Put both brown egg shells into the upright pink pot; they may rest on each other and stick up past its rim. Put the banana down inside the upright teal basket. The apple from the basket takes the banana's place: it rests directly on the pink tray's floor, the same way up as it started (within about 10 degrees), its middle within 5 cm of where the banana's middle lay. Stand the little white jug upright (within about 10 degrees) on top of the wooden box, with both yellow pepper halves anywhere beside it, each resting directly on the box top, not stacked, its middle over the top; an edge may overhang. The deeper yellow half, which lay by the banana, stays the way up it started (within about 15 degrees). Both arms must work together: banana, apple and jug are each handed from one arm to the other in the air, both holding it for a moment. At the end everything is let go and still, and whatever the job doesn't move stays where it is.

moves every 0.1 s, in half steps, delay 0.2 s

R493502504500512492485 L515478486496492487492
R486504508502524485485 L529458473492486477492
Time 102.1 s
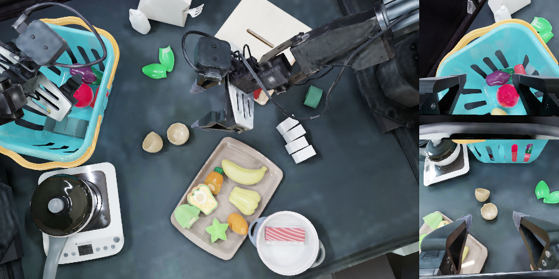C580 R493649291426565480494522597062 L436646310515575564423468556063

R483498499502530479491 L543436464491482467495
R485494489502528476500 L554422461493482463500
R491496490499520482500 L544436471494486470500
R498494483498520480500 L542436469494486470500
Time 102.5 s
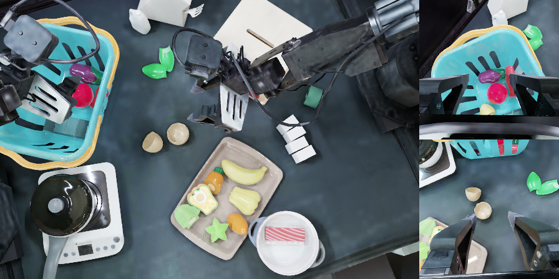C580 R492651293432573492511521597048 L439641306518577561415481550055

R504494478498522477500 L545432466491484467500
R504492475498516480500 L541438471494488473500
R514490465497514479500 L542436469496488472500
R519490461495516474500 L547432465494486467500
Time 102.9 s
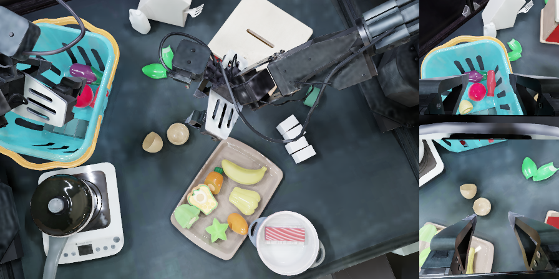C580 R493652292443582500527519594048 L445632300525576560409498541055

R517492465498512477500 L541438471496488472500
R524488456495512474500 L544436468494488470500
R536488448493512469500 L547432465493486469500
R530488456494510476500 L539442469495490474500
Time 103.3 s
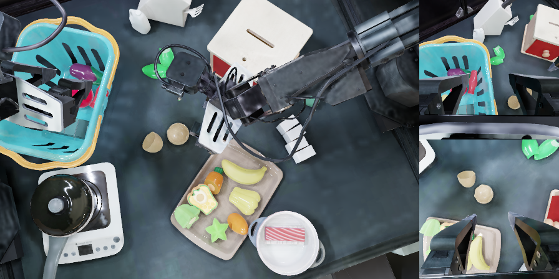C580 R497653287457590503539516591048 L450624295532574559406515532055

R535482449494506476500 L541446465495490474500
R542480442494506470500 L548444461494486470500
R551476434493504466500 L557440453494484464500
R555476433493502466500 L560440447493482463500
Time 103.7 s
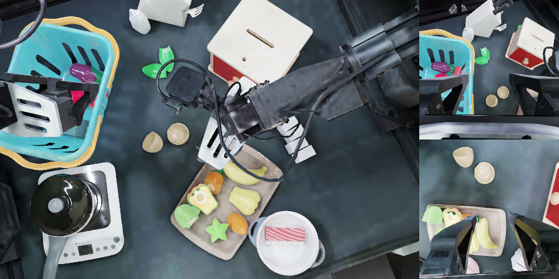C580 R504653280474596502548511587048 L456616290538572558407531521055

R555492436494500467500 L562448446493484463500
R551506440494500470500 L563456445494484464500
R532532455497500481500 L565464443494484464500
R514552471498498491500 L565470443494486467500
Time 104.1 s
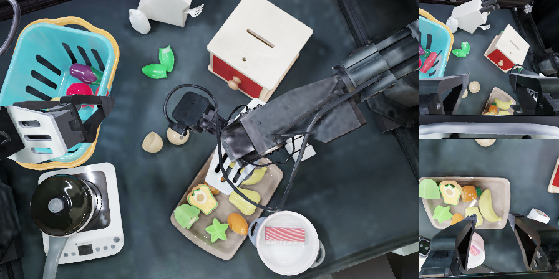C580 R513652270496600499551503586048 L466609281546567559415553506055

R499538484 L545478461498492480500
R502530493 L540480466501494483500
R502522496 L537480469499492482500
R500518497 L538480468499492482500
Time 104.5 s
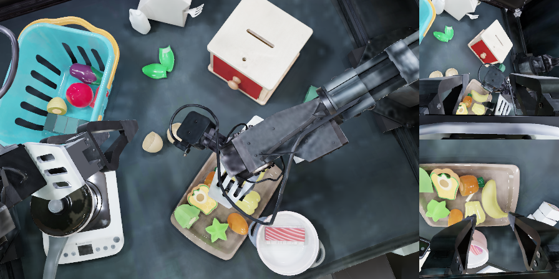C580 R516660265502600498552501586048 L475606273551562560425566495055

R503516497 L534482469499496484500
R502506496 L528482477500496489500
R502500496 L525482480500498489500
R503498497 L522484482502498490500
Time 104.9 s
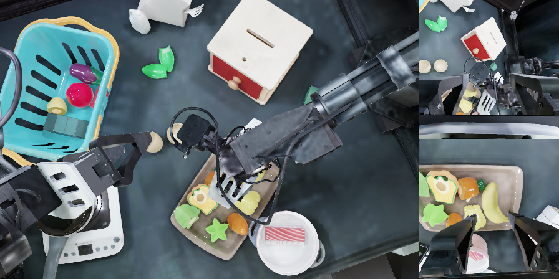C580 R516663265502600498552501586048 L480605268553558562432573489055

R503496497 L519484482500498492500
R503496497 L519484482500498492500
R503494497 L518482484500498492500
R503494497 L518484484502500493500
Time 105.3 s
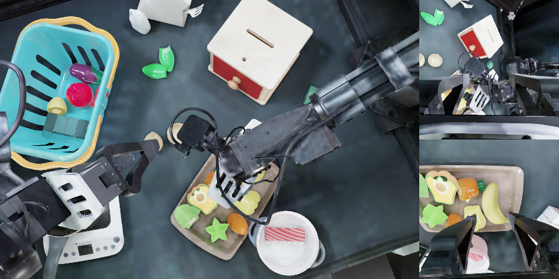C580 R516664265502600498552501586048 L482605266553557562436576486055

R503496497 L513484491503500494500
R501496499 L509484492
R499496499 L507486493
R499496499 L506486495
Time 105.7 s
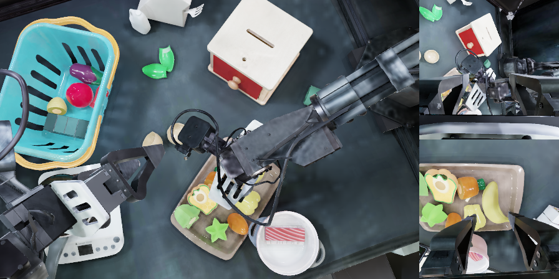C580 R516664265502600498551501586048 L484605264554556563438577484055

R499496501 L509486495
R499496501 L507486493
L504490496
L503492497
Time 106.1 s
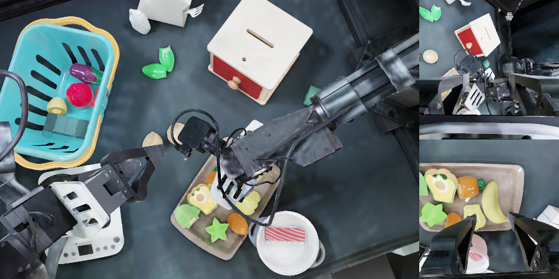C580 R516664265502600498551501586048 L484604264554555563439578485055

L501496499
hold
hold
hold
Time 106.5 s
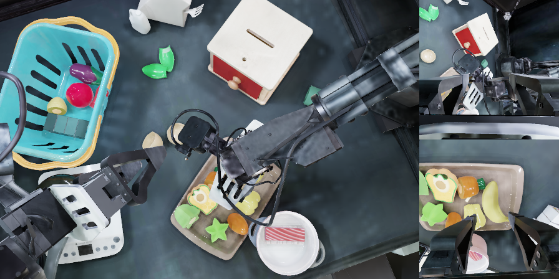C580 R516664265502600498551501586048 L485603264555554563439578486055

R497522497
R493544495
R496562496
R500570500
R501558501
R501544501
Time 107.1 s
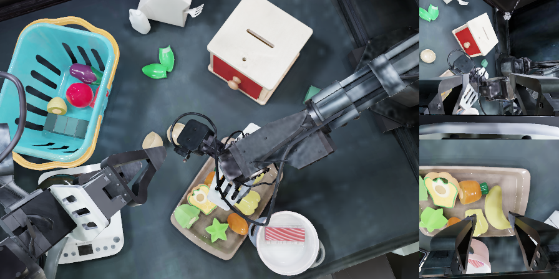C580 R515669264500600497551502586048 L485603264555554563439578486055

R504530502
R504520502
R504514502500502497460
R504514502500502497460
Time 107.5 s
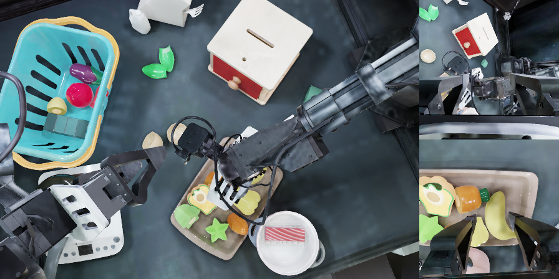C580 R515674264500600497551502586048 L485603264555554563439578486055

R504514502501502499465
R504514502501502499472
R506514503502502496472
R504512502501502499472
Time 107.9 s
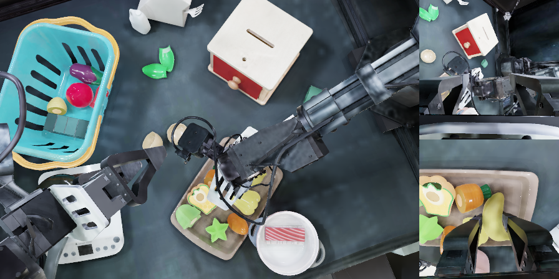C580 R515674264500600497551502586028 L485603264555554563439578486055

R499496499500502500490
R493480495499502501490
R486440497493504507490
R479402498488510511490
R471394507481520518490
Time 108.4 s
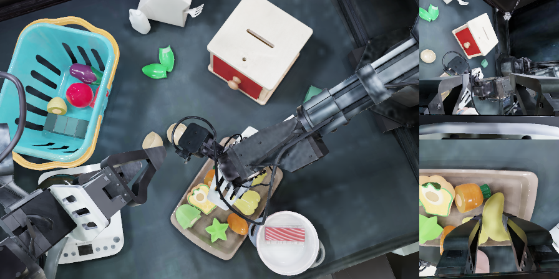C580 R515673264501600497551502586027 L485603264555554563439578486055

R472410520477526519490
R468424527471532521490
R465430527469534523490
R462432524468534521490
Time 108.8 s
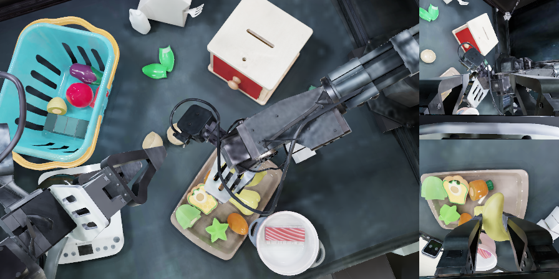C580 R512659265492599488558515580027 L485603264555554563439578486055

R462432521469534523490
R461432522469534523490
R462430521469534523490
R462430521468532524490
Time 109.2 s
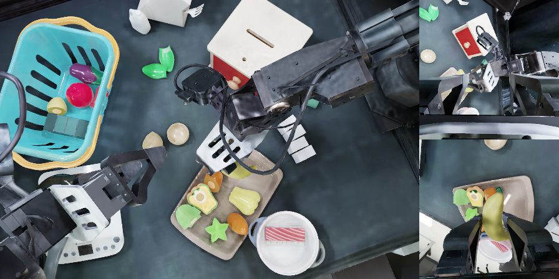C580 R507648269476593474569535563027 L485603264555554563439578486055

R461430522468532524490
R459426524468534524490
R461428525468534524490
R462428524468532524490
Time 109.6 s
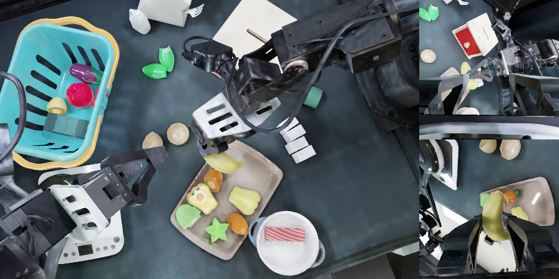C580 R501637272458583464573555542027 L485603264555554563439578486055

R461428525468532524490
R461428525469532523490
R461428525469534523490
R464432525471532521490
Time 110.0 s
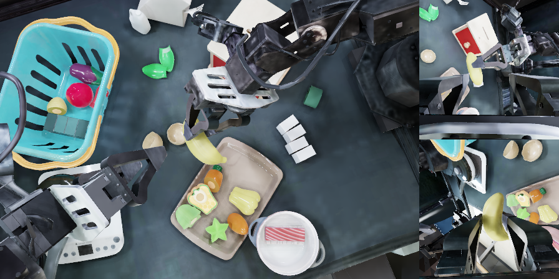C580 R495626276441569459570570517027 L485603264555554563439578486055

R468438524474528522490
R477460519482518513490
R487478512493510507490
R491492508
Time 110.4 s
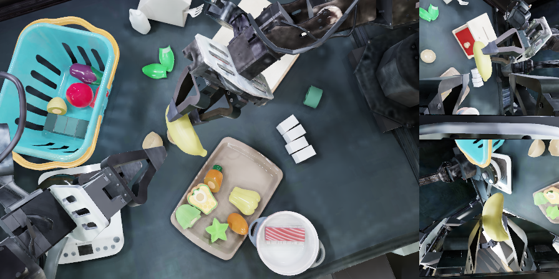C580 R490616279427555460562578494027 L485603264555554563439578486055

R495494507
R494494505
R494494503
R496494504
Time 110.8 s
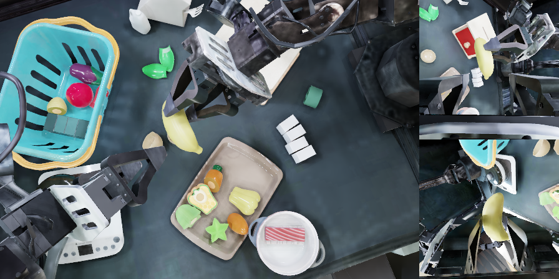C580 R490615280425553461561579491027 L485603264555554563439578486055

R497496503
R497496503
R497496503
R499496501
R497496500
R497496500
